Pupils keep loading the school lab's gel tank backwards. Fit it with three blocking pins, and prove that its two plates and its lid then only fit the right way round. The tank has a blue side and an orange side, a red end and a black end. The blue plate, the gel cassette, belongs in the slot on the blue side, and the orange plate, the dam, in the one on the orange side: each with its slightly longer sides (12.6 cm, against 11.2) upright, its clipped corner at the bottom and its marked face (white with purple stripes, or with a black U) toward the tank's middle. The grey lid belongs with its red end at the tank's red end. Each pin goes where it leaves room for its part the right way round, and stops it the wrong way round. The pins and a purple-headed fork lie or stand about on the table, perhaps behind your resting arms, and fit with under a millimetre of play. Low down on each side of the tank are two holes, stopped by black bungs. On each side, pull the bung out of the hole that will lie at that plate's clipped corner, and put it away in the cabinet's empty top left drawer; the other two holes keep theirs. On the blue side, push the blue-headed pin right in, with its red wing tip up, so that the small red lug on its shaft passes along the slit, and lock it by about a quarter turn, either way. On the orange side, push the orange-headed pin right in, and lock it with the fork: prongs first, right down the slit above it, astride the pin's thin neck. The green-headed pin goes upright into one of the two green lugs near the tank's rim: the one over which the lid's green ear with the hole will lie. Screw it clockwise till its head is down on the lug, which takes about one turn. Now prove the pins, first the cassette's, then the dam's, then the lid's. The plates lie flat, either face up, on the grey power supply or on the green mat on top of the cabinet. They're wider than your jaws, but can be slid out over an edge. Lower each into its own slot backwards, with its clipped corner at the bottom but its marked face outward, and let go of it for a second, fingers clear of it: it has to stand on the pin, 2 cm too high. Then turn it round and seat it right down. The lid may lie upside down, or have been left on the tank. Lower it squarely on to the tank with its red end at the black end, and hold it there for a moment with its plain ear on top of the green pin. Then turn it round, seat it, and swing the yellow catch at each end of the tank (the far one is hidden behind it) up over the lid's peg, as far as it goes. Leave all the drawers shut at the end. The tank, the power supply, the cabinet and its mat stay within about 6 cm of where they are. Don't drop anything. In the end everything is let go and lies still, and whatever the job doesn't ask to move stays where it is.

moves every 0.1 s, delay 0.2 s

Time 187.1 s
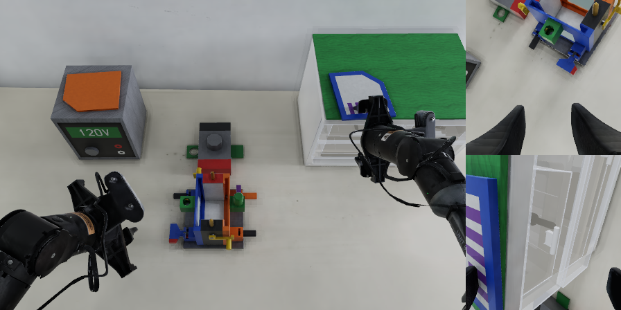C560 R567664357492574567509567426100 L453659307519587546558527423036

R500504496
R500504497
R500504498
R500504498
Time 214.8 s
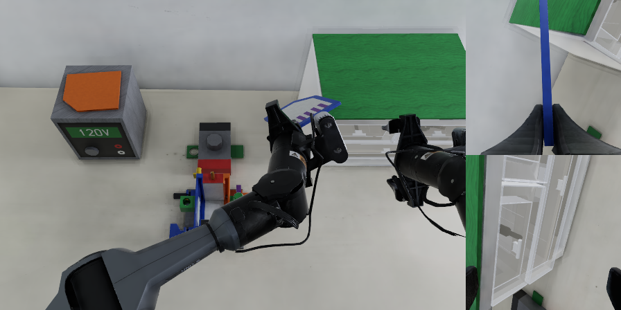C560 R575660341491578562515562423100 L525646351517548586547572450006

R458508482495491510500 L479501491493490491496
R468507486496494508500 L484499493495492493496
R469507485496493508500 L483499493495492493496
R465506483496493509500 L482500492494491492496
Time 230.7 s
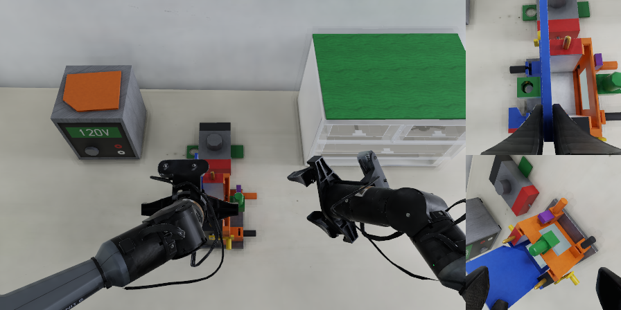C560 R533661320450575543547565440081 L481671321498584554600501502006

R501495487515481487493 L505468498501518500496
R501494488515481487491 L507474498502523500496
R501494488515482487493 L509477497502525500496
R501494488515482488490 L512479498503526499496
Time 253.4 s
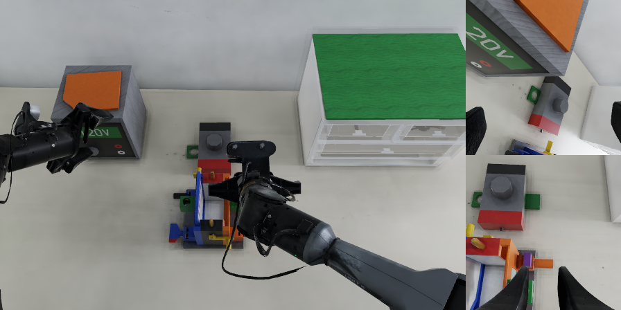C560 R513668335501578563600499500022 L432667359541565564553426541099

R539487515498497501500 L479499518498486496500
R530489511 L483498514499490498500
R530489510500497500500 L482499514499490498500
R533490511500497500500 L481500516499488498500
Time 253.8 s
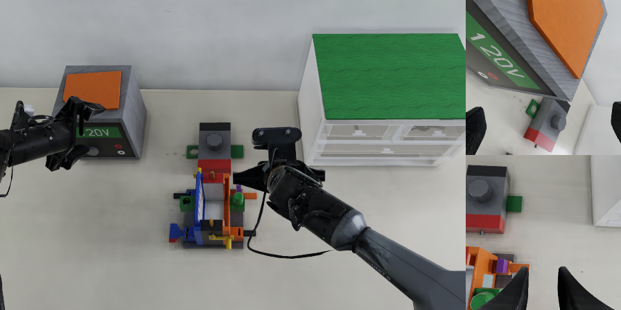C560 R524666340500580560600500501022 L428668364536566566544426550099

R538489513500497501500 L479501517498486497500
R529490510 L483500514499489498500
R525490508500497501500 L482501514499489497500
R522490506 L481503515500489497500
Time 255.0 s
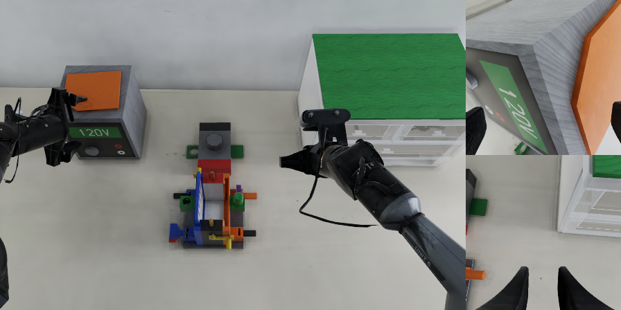C560 R542665345497583556600501504022 L417675374523569569520427566099

R501493500 L491500507502496500500
R501496500 L492497506502497501500
L494495505
L495494504
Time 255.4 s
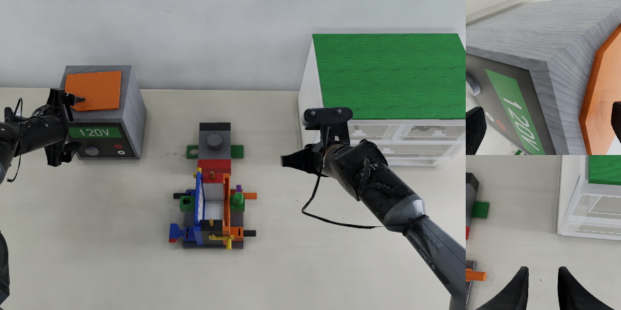C560 R542663345496582558600501505022 L415678375521569569516428567099

L495494504
L495494504
L497495503
L498496502
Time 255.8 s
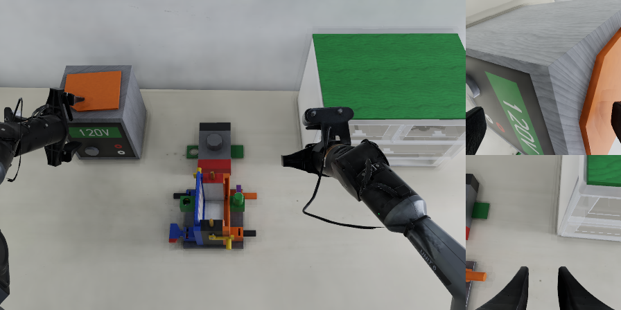C560 R542663345496582558600501505022 L415677376520569570516427567099

L498498501
hold
hold
hold
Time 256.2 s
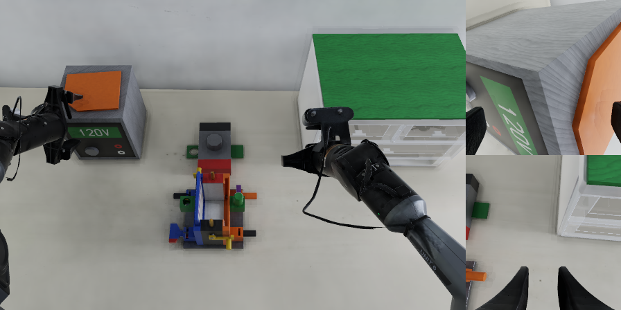C560 R542663345496582558600501505022 L414676376519568571516427566099

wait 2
L500503499
L501506499
L500506499
L501510498
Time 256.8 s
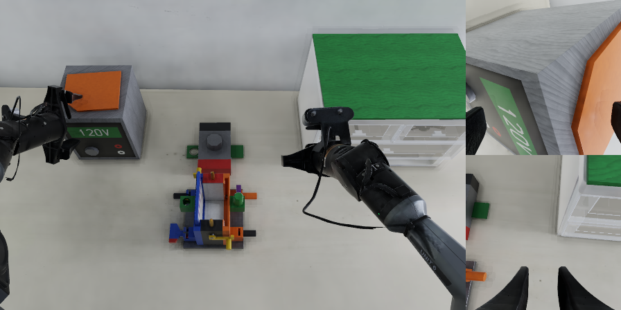C560 R542663345496582558600501505022 L414676376519568571517426565099

L501513497
L501512497
L501512497
L501512497
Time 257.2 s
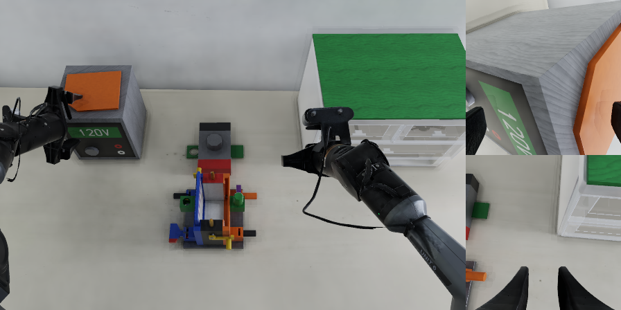C560 R542663345496582558600501505022 L414678377519567572517426565099

L501513497
L501514497
L501514497
L501514497
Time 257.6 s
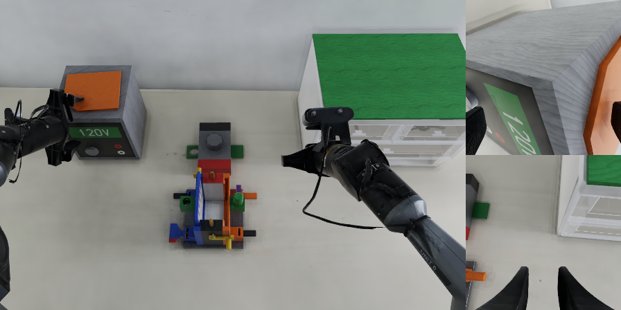C560 R542663345496582558600501505022 L414680377519567572517426565099

L501513497
L501512496
L501512496497500498500
L501512495497500498500
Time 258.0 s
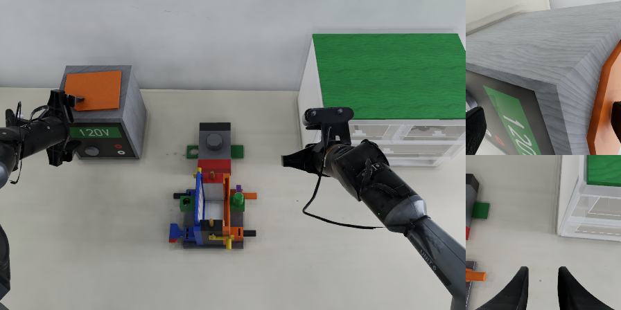C560 R542663345496582558600501505022 L414680377519566573517425564099

L501512495497500499500
L502512495497500499500
L502511495497500499500
L500500500500500500500
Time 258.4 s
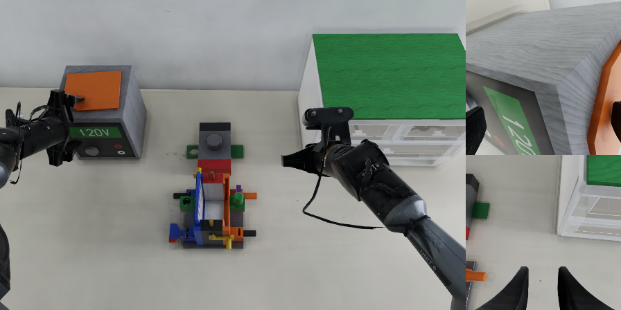C560 R542663345496581558600501505022 L414680377519566573517425564100

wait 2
L500499499
hold
L505502498
L509505498
L516505496
L522504494
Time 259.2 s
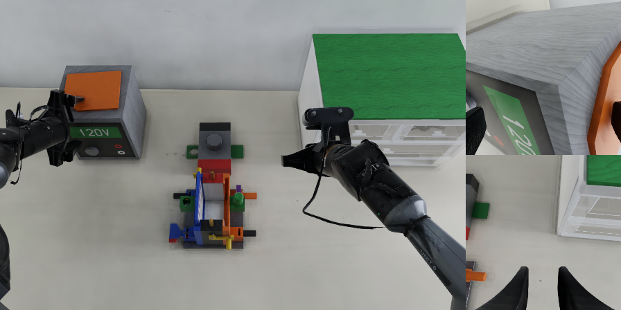C560 R542663345496581558600501505022 L414680377519566573516424564100

L528504492
L533504491498504499500
L537504491498505499500
L538504491498505498500
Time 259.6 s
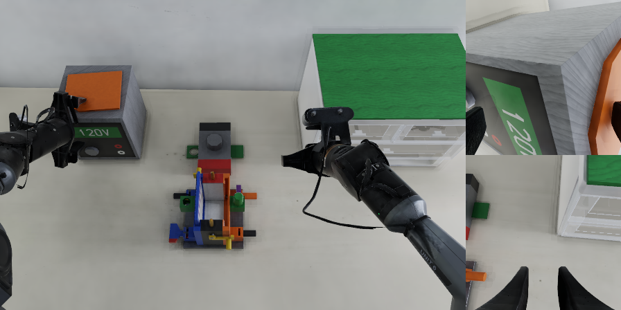C560 R542663345496581558600501505022 L416680377514565575514424563100

L536504491498504499500
L533504492499504499500
L529504492499504499500
L523504493498504499500
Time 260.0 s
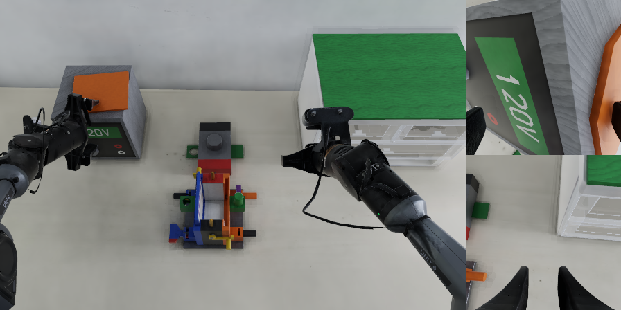C560 R542663345496581558600501505022 L424680375515565575514424563100

L522504493498505499500
L522503494498505499500
L523504493498505500500
L523504493498505500500
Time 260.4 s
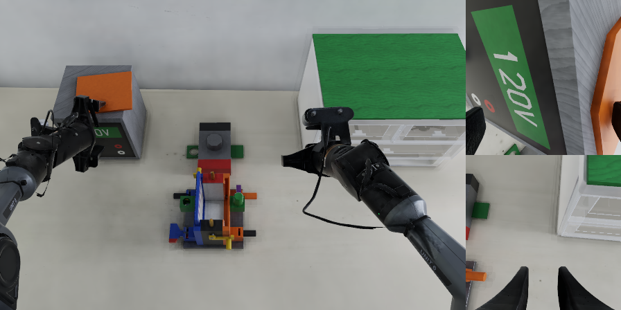C560 R542663345496581558600501505022 L427680374515565575513424564100

L523503493499505500500
L520504493499505500500
L517504494498505500500
L515504495498505500500
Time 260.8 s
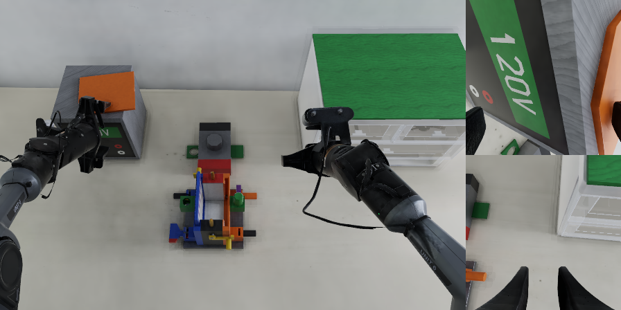C560 R542663345496581558600501505022 L430680374515565575513424563100

L515503495498505500500
L514503495498505500500
L514503495499505500500
L512503496499505500500
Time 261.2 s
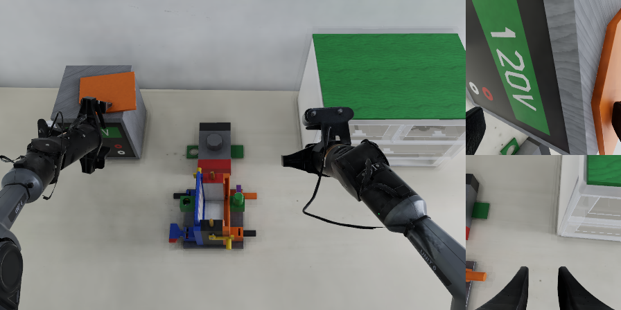C560 R542663345496581558600501505022 L431680373515565574513424564100

L511504496499505500500
L510504496498503499500
L507503497498502499500
L505503498
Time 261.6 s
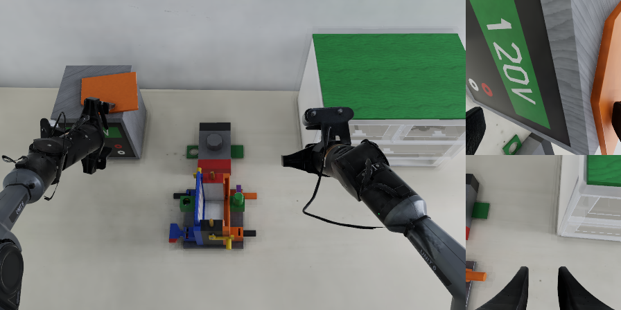C560 R542663345496581558600501505022 L432680373516565574516424563100

L503503498
L502503499
L502502499
L505502498
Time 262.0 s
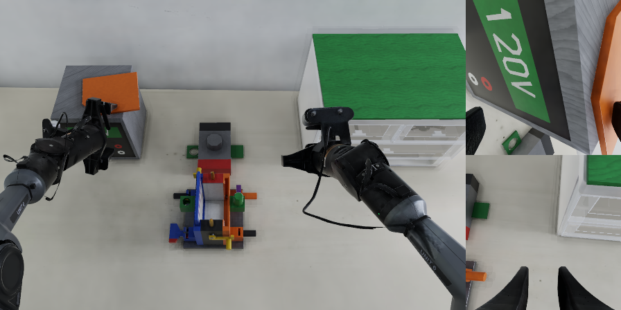C560 R542663345496581558600501505022 L433680373517565574515424564100

L507503497
L510503497
L508503497
L504503498
L501503499
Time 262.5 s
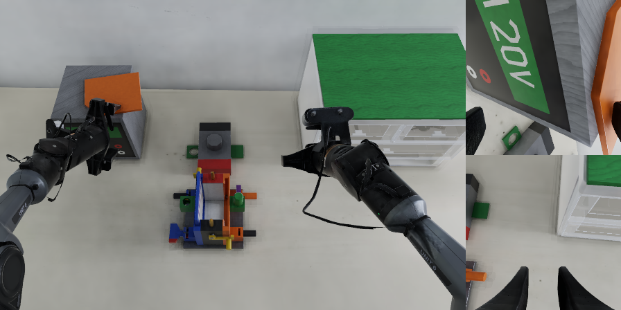C560 R542663345496581558600501505022 L436680372519566573515424564100

L499502500
L498502500
L498503500
L498503500
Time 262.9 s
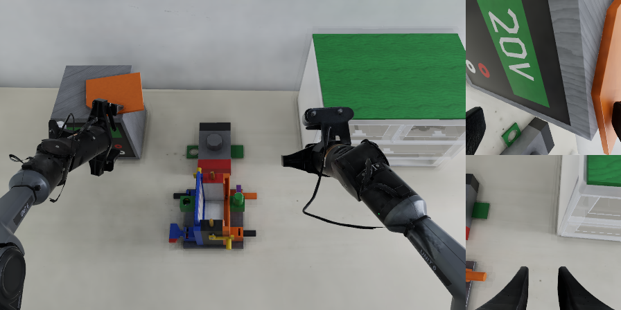C560 R542663345496581558600501505022 L437680372519566573515425564100

L498503500
L498502500
R485500504501501505500 L499493500
R470500508502502511500 L499483499
R458500512503503516500 L496477492500499500500
R452500515504503519500 L491472486502497500500
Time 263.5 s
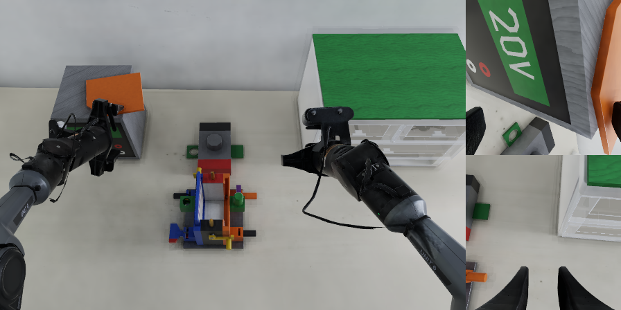C560 R540663346494581559600505504022 L437680371519567572516426565100

R457499514503502517500 L487470487504496499500
R458499514503502517500 L481471487506493499500
R456500514503503518500 L478473486508492500500
R459500512502503516500 L477476488508491500500
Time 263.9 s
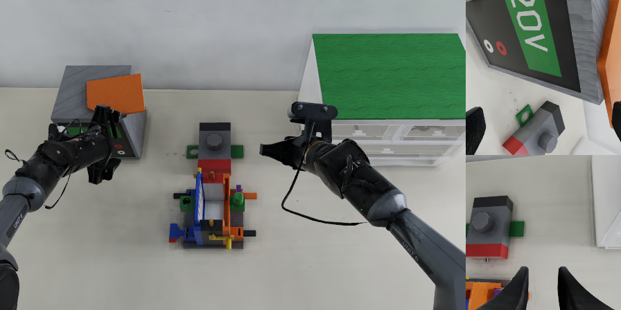C560 R528664351481576562597523501022 L439677363522570568518429568100

R458501512502503517500 L480477497508492500500
R456501512502502518500 L482476506508492500500
R459501511502502516500 L483477510508493501500
R457501511501502517505 L484477511508493500500
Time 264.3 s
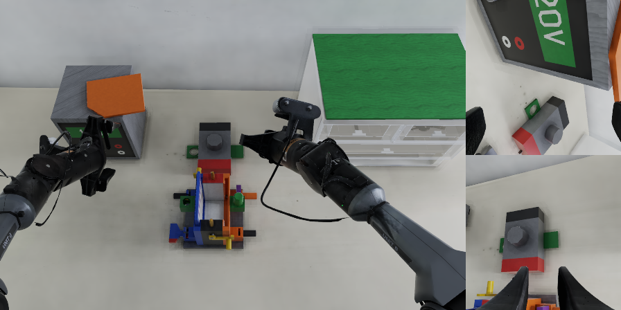C560 R515664355471569566591541498022 L437677357521570568517429568100

R455501511501502518505 L484477511508493501500
R461500510502501516500 L484478511508493501500
R459500509501501518500 L486480510507494500500
R456500510501501519500 L491485508505496500500
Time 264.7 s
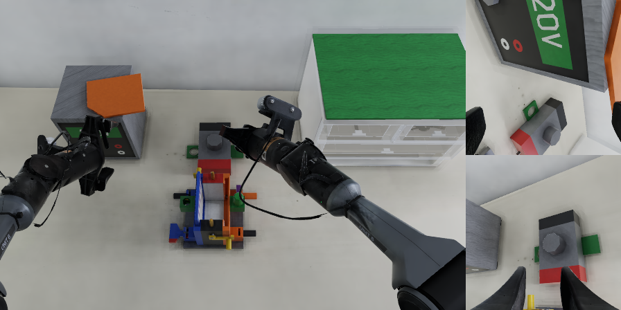C560 R504666358462563568583555495026 L436676358520569569516428567100

R463500509501500516500 L496491505503498500500
R461500508501500518500 L499496502
R458500509502500519500
R465499507502500516500
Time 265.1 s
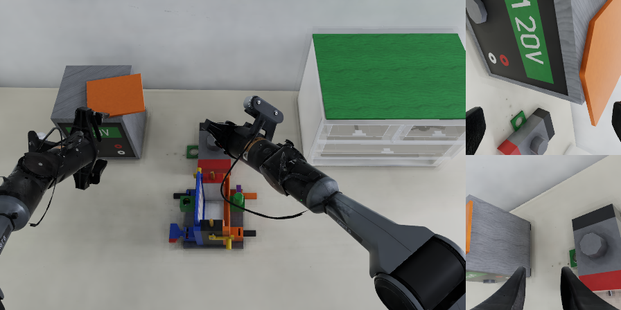C560 R492667362452553569570571495026 L433672360516566574514425564100

R463499507501500517500
R460498508501500520500
R456498509501499524500
R455499508501498525500
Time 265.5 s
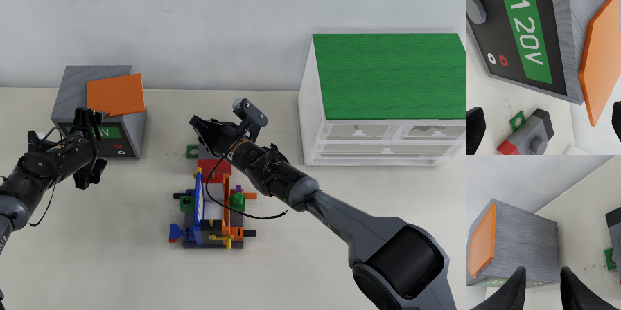C560 R482668365445544571557582495026 L433671360516566574514425564100

R456499507502497525500
R457499507502497525500
R470498503502497517500
R473497503501497515500
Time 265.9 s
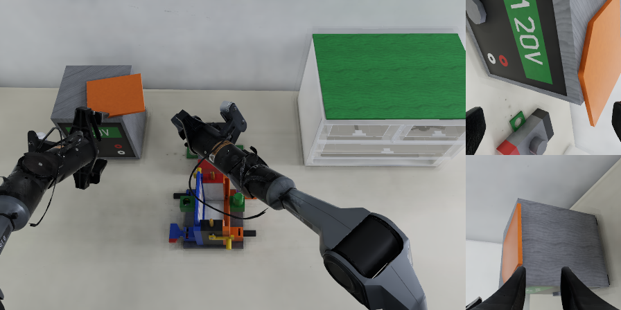C560 R468669370434524572530595495026 L433671360516566574514425564100

R474496503501497514500
R474496504502497515500
R479499500502498510500
R482499500501498508500
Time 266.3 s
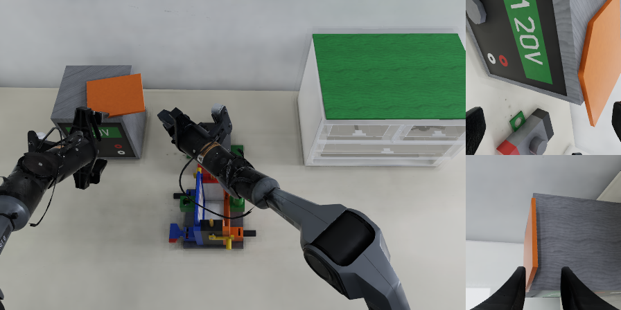C560 R460669372431512571513599496026 L433671360516566574514425564100

R484498501501498506500
R485497502501498506500
R487498501501498505500
R487499500501498505500
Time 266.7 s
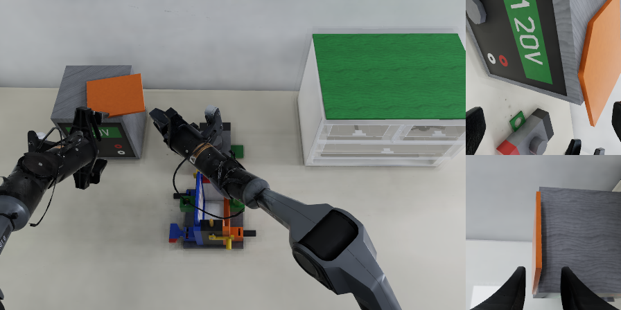C560 R456670374429506570506600497026 L433671360516566574514425564100

R486499500501498505500
R485499500501498504500
R488499498501498503500
R491499497
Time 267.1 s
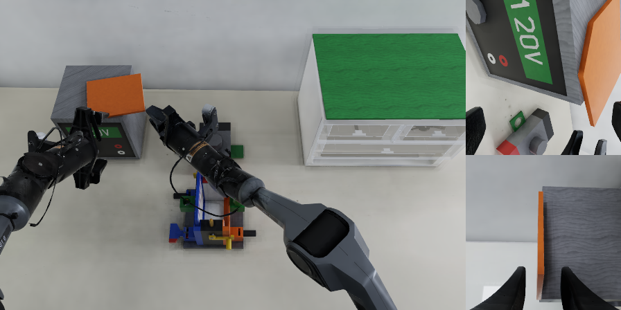C560 R454670376429503570501600497026 L433671360516566574514425564100

R494499496
R494499496
R494498496
R494498496
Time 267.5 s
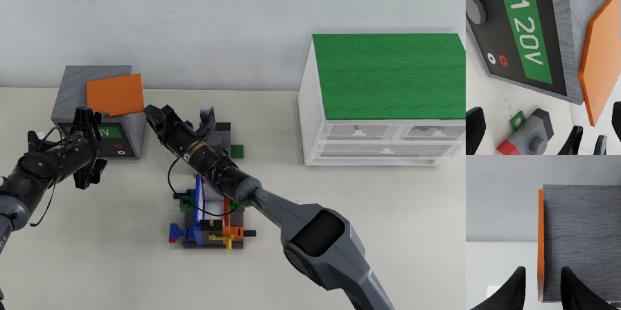C560 R453670376429502570500600497026 L433671360516566574514425564100

R495499496
R497499497
R498500499
hold
hold
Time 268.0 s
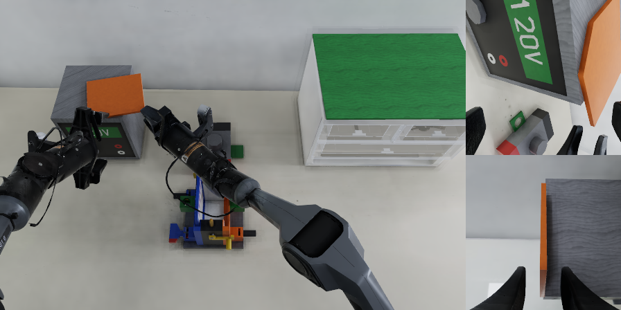C560 R452669375428501569500600498026 L433671360516566574514425564100

hold
hold
R495500503
R490499507
R492501505
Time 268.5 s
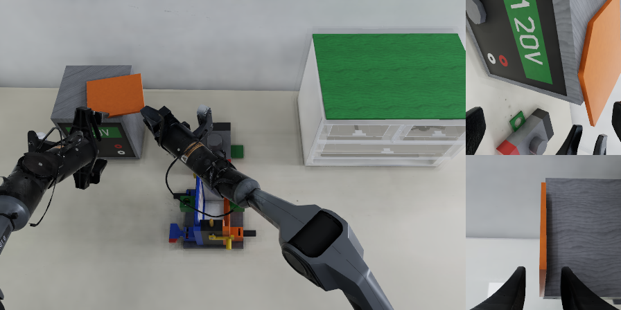C560 R451669375428500569499600499026 L433671360516566574514425564100

R492503506
R492505506
R492505507
R494505504
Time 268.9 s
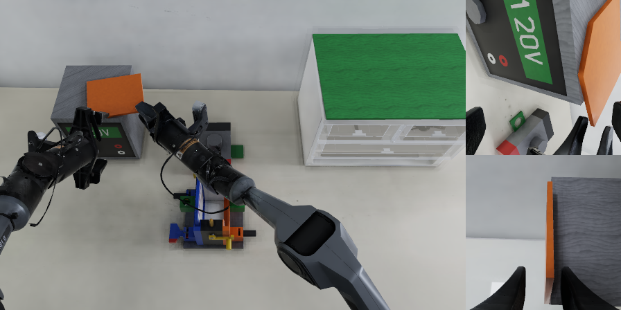C560 R448668377428499569498600499026 L433671360516566574514425564100

R495504504
R494503505
R493503506
R493504506
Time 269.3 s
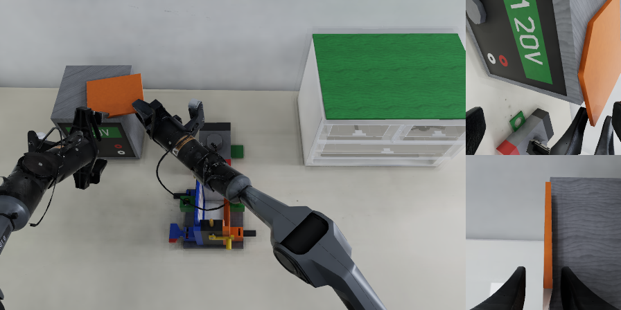C560 R446669379428499569498600499026 L433671360516566574514425564100

R496504503
R498505501
R499504500
R499503500
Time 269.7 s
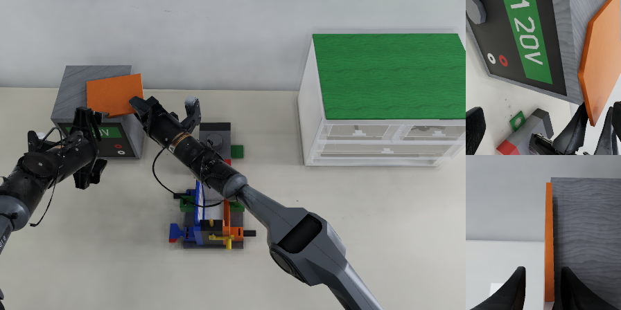C560 R445669381428500569499600499026 L433671360516566574514425564100

R499503500
R500503500
R500503500
R500502500
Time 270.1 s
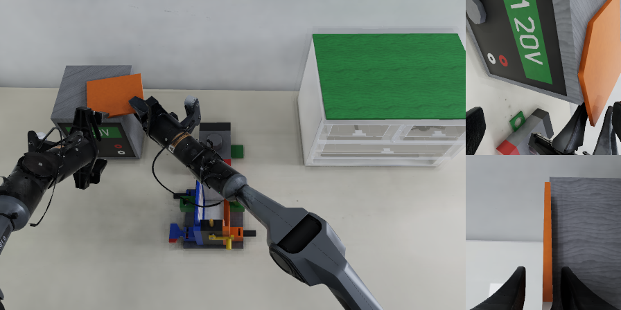C560 R444669381428500569499600499026 L433671360516566574514425564100

hold
R500501500500499500474
R500500500500499500474
R500500500500500500488
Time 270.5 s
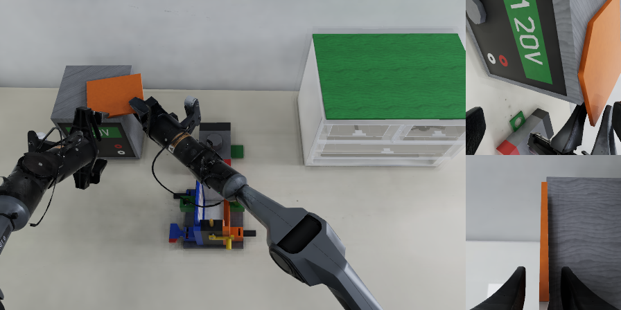C560 R444669381428501569500600498019 L433671360516566574514425564100

R501500501500500500495
R501500501500500500495
R501500501500500500495
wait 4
R500489500 L510498490499504498500
R500478499 L521496480497507496500
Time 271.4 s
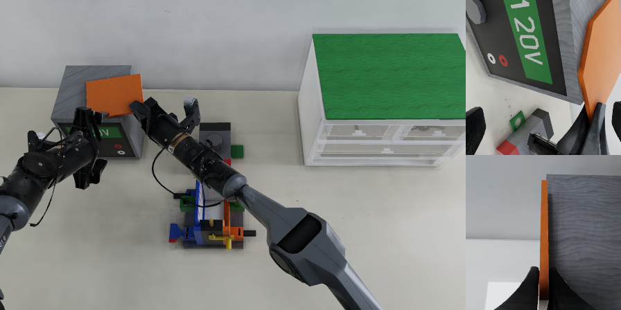C560 R444669380427501568500600498006 L433671360516566574514425564100

R503472497500501496495 L529497471495510495500
R506467494501501493495 L532500465494511494500
R508462492502501491495 L534502463493512495500
R506467493504500493495 L524504472494509497500
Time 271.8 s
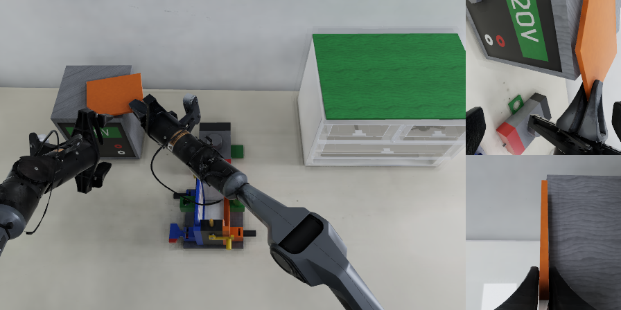C560 R445667380428507569505600495006 L440668353525566571514425564100

R507472491504501492495 L524505472494509496500
R509476488503501490495 L526506469493510496500
R511478485503501486495 L531507464492512495500
R508479488503501490495 L525506471493509496500
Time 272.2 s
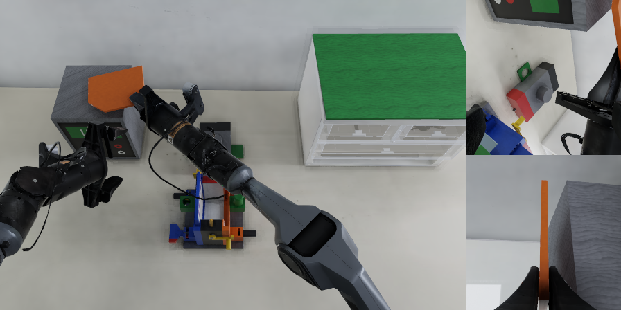C560 R448661378430514570516599496006 L448666344535567565518427566100

R510478487503501490495 L524506470493509496500
R512478485503501489495 L526505467493510495500
R514479483503502487495 L529506462492512495500
R510481487504502491495 L522506471493509496500
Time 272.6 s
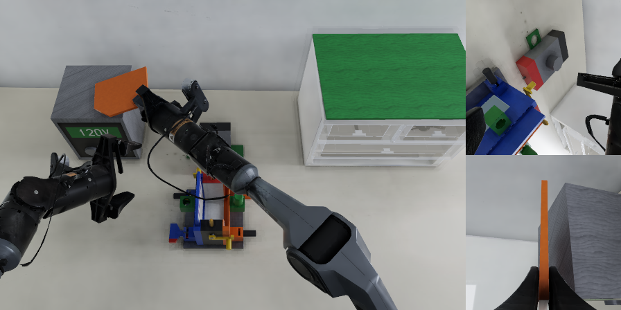C560 R451658375432523570528596495006 L455666336544568559520429568100

R515480482504502488495 L522505471493509496500
R520480476505502484495 L523504469493509495500
R526481471505502479495 L518505475494507496500
R529480469506502477495 L511505484495504497500
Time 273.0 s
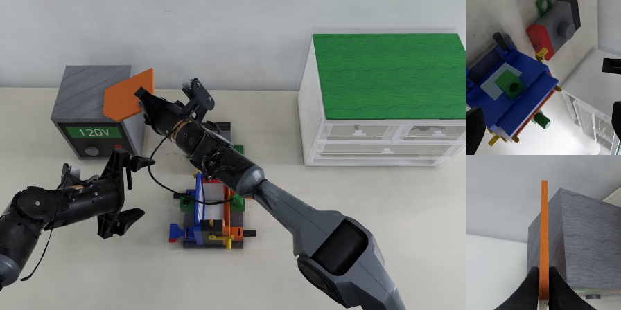C560 R457654369439534572544590496006 L463665325553569549525432569100

R530483469506502476495 L505506492496502499500
R531487469506502475495 L503505496497501499500
R533492468506502475495 L503505496
R534494467506502475495 L503505496
